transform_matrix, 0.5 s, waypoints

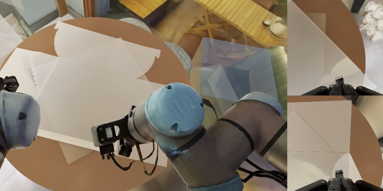R 346 -42 203, 20 12 -97, -82 57 -10, 0. L 528 226 208, 10 -7 -99, -18 98 -8, 0. Camera 217 52 751, 36 -31 -88, -36 -91 18
right matrix: -0.541 -0.816 0.202 0.346 -0.814 0.568 0.116 -0.042 -0.209 -0.102 -0.973 0.203; gripper: 0.000
left matrix: -0.978 -0.183 0.099 0.528 -0.190 0.980 -0.066 0.226 -0.085 -0.083 -0.993 0.208; gripper: 0.000

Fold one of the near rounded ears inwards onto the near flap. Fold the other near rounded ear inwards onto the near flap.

right matrix: -0.542 -0.815 0.204 0.357 -0.813 0.570 0.116 -0.004 -0.211 -0.103 -0.972 0.202
left matrix: -0.978 -0.184 0.098 0.498 -0.191 0.979 -0.065 0.202 -0.084 -0.083 -0.993 0.206
